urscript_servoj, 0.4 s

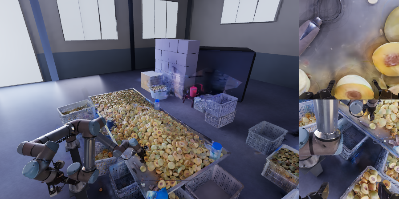R joints -42 -107 94 -49 -78 2, -8 -600 786, 45 19 -87, 65 -74 17, 87. L joints 32 -27 46 -126 -73 -16, 667 -364 419, 41 -9 -91, 59 78 19, 68. Camera 106 -1429 1685, 45 79 -41, 87 -50 0
servoj([-0.7265, -1.8740, 1.6402, -0.8606, -1.3556, 0.0414]) # right
rq_move(2) # right
servoj([0.5615, -0.4693, 0.8044, -2.2044, -1.2711, -0.2728]) # left
rq_move(58) # left

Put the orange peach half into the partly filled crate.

rq_move(0) # right
servoj([0.5707, -0.5608, 0.9179, -2.1728, -1.3036, -0.3857]) # left
rq_move(59) # left
